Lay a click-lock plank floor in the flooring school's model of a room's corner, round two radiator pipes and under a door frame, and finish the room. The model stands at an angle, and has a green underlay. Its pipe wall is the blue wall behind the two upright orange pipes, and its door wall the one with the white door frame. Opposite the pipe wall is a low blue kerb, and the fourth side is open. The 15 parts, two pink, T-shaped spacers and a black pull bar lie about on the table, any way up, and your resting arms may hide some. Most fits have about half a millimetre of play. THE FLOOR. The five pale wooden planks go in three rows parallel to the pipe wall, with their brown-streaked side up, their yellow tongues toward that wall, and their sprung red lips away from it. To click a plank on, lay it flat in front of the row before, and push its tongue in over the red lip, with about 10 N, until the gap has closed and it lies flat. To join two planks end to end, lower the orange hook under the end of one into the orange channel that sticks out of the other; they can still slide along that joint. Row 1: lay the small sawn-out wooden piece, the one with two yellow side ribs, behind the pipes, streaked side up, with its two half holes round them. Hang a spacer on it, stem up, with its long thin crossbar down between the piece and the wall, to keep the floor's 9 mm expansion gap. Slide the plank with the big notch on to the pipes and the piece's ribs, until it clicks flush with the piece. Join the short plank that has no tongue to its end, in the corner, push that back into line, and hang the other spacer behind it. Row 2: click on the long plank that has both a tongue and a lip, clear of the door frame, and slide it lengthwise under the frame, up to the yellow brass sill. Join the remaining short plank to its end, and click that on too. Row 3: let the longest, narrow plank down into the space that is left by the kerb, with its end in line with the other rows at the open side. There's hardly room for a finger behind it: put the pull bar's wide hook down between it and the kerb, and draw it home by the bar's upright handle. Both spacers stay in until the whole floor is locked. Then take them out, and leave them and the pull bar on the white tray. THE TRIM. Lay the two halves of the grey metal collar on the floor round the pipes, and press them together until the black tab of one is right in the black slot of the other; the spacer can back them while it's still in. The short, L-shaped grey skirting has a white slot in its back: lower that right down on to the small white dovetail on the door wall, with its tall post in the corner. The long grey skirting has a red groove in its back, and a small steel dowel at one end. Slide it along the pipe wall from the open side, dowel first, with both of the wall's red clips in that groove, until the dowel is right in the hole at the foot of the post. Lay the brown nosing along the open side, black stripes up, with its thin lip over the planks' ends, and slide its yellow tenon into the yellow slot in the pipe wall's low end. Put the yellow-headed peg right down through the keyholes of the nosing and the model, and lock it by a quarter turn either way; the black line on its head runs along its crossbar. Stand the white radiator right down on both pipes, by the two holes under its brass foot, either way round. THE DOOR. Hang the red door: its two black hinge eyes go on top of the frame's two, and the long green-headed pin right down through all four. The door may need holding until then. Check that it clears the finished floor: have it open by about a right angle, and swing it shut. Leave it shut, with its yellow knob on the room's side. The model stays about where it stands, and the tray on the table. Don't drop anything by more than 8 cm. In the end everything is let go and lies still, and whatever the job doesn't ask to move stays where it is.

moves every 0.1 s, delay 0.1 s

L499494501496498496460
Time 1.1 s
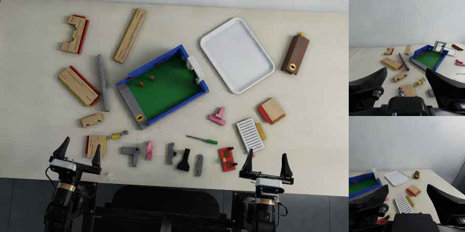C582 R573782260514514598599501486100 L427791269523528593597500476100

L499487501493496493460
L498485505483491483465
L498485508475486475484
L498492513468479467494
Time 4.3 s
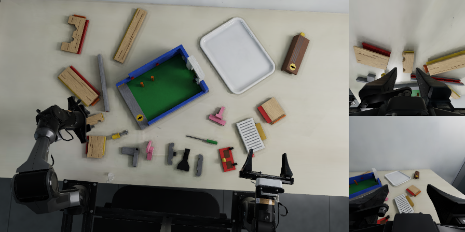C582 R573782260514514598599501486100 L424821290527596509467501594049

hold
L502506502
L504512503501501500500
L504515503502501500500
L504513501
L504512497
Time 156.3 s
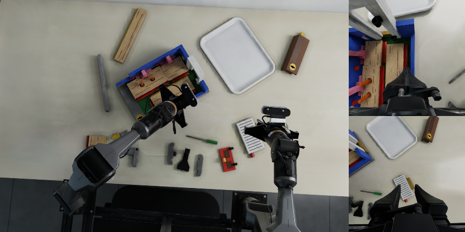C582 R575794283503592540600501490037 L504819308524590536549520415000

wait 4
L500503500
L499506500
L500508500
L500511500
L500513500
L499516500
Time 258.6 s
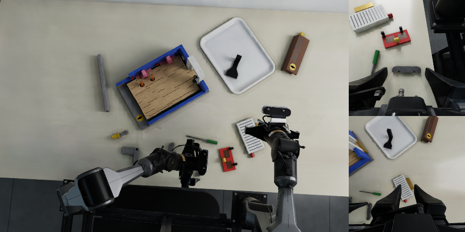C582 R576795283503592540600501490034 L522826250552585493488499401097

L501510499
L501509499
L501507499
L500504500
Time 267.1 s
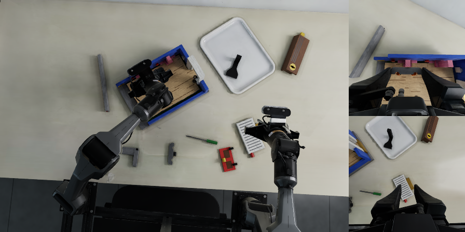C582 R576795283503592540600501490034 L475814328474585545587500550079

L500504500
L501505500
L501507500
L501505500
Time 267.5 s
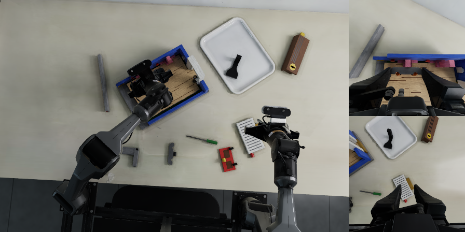C582 R576795283503592540600501490034 L475815328474585546587500550079

L501503499
hold
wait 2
L501507500
L502515499
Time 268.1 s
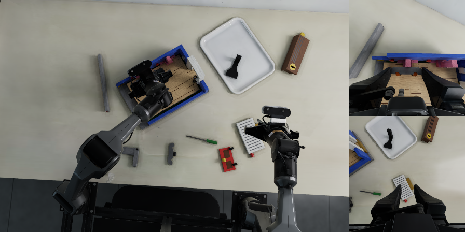C582 R576795283503592540600501490034 L475816328474585546587500550079

L502517499
L502515499
L502508499
L502503500
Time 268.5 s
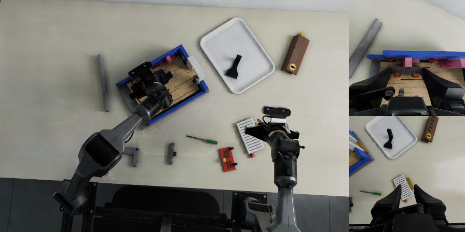C582 R576795283503592540600501490034 L475821328474585546586500550079

L501501499
L501500499
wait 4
L500500499500500500519
L499500500500500500519
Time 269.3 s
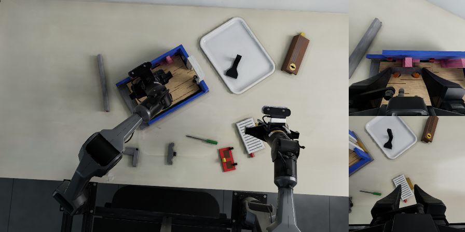C582 R576795283503592540600501490034 L475821328474585546586499550082

L500500500500500500515
hold
L501491497
L502482495
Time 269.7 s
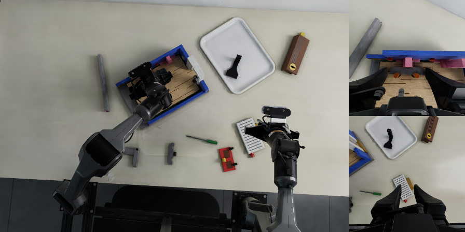C582 R576795283503592540600501490034 L475821328474585546586500550097

L505472492499501500500
L506464489499502500500
L513468475491515501500
L518476462484528503500
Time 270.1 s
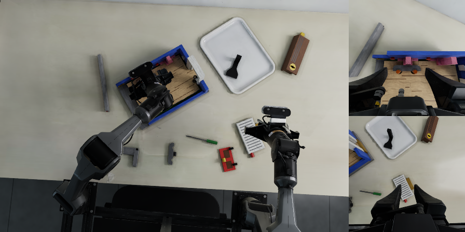C582 R576795283503592540600501490034 L476813325475586545589502546097

L523488447478544504500
L524498436475553504500
L524504432477558502500
L526505432479560499500
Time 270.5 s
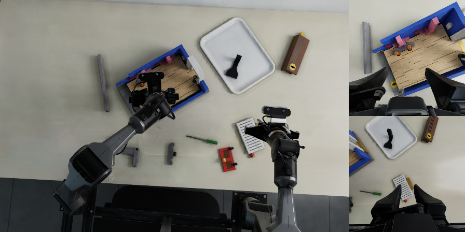C582 R576795283503592540600501490034 L482811306490595529599512492097

L526504434484560495500
L526502436487560491500
L524501439492558488500
L523500441496557486500
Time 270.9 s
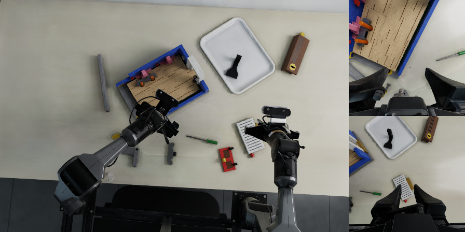C582 R576795283503592540600501490034 L488813285510599511572500431097

L520501446500553485500
L518501450503550484500
L515503459505542484500
L512504466507536485500
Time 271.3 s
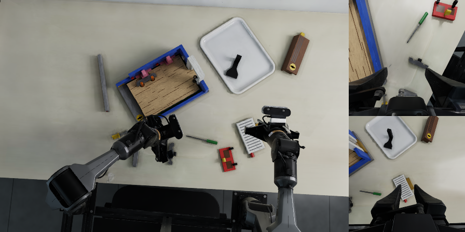C582 R576795283503592540600501490034 L492815268528596498521492403097

L510505476507527488500
L508507483507520490500
L506507490505512493500
L505508494504507495500
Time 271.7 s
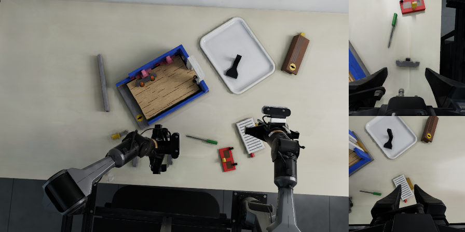C582 R576795283503592540600501490034 L494819262536593495495497400097

L505504497502503497500
L504501498
L503500499
L503500499
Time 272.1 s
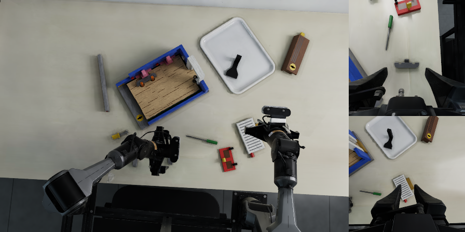C582 R576795283503592540600501490034 L494820261538592496490500400097

L503500499
L502500499
L502500499
L503500499
L503500499
L503500499
L502500499
L502500499
L502500499
L502500499
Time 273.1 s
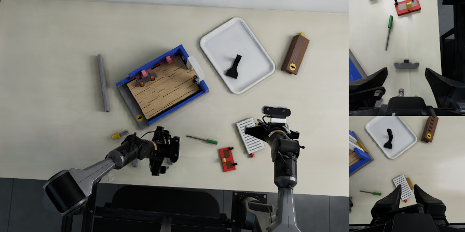C582 R576795283503592540600501490034 L494820261538592496491500400097

hold
L503508499
L505514499
L505518499
L504516499
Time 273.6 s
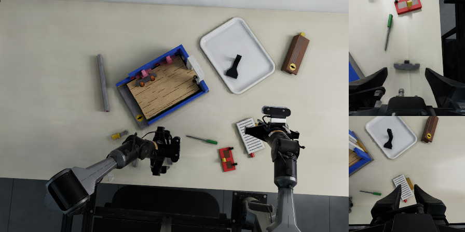C582 R576795283503592540600501490034 L495823261538592496491500400097

L503510499
L503508499
L503508499
L503509498
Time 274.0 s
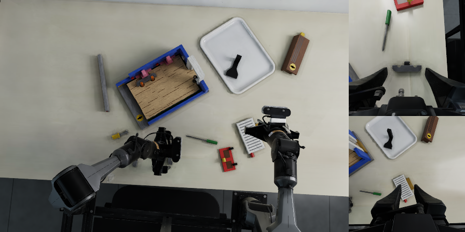C582 R576795283503592540600501490034 L496826261539592496491500400097

L502509498
L502509498
L502507499
L502504499
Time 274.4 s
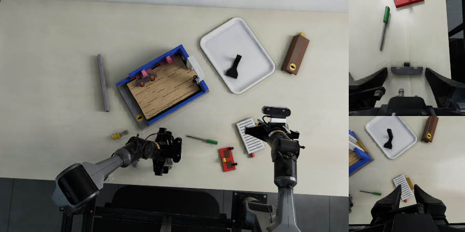C582 R576795283503592540600501490034 L497829261539592496491500400097

L501502499
hold
hold
hold
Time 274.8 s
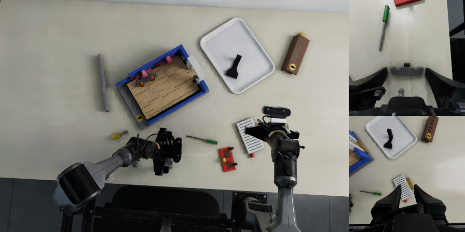C582 R576795283503592540600501490034 L497830261539592496491500400097

hold
hold
L500500499500499500460
L500500499500499500460
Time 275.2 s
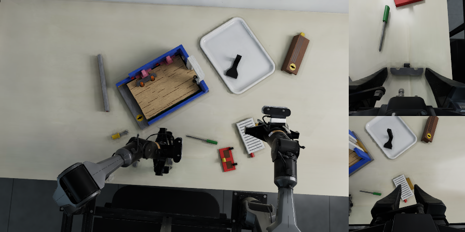C582 R576795283503592540600501490034 L497830261539592496491500400090

L500500499500499500460
L500500500500500500460
L500500500500500500460
L500500500500500500460
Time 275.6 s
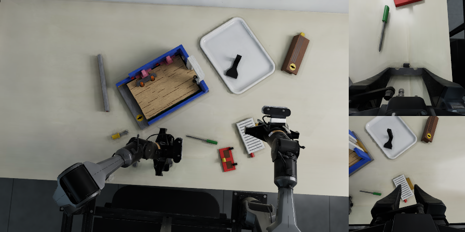C582 R576795283503592540600501490034 L497830261539592496491500400080

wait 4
L499491500
L499482501500499500490
L501471503498496500490
L505462506497494500490
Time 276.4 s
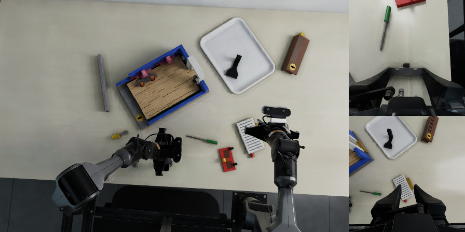C582 R576795283503592540600501490034 L496827261538592497493499400080

L508461518494483502490
L508464529491472505490
L503470541490461508490
L498475547491455511490
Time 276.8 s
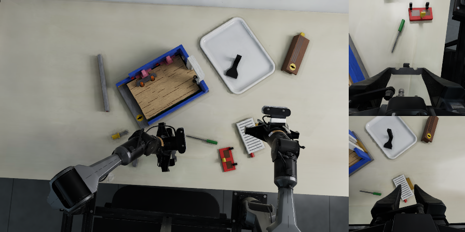C582 R576795283503592540600501490034 L500817266536593497514491401080

L491481553493449512490
L487484557496445512490
L482485561499441510490
L479485564502439509490
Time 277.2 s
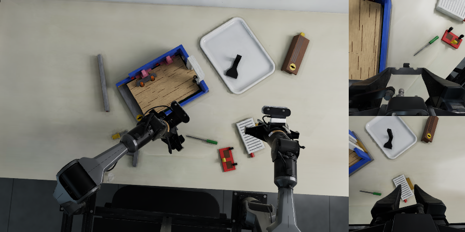C582 R576795283503592540600501490034 L498812282522597506566489426080

L475484566507437506490
L471484567510435505490
L468486564513437503490
L466487561515439502490
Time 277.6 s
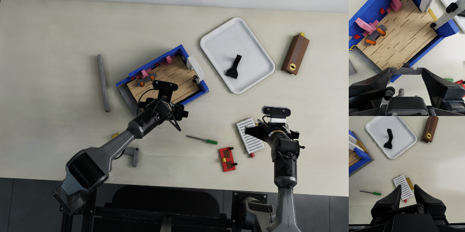C582 R576795283503592540600501490034 L491809304501597524600500496080

L466496550514448502490
L466503541513455503490
L474513527509472503490
L483519518506485502490
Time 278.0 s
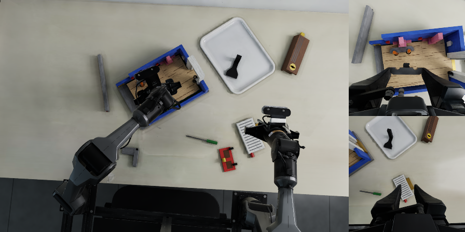C582 R576795283503592540600501490034 L483811317485594532591500542080

L490517513504495501490
L493514510503498501490
L495506509
L496500508
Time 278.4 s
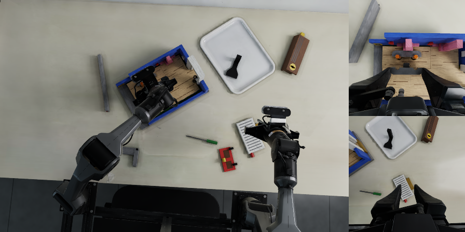C582 R576795283503592540600501490034 L480819319481593532587500550080

L496496507
L496495507
L496495507
L496495507
L496495507
L496494507
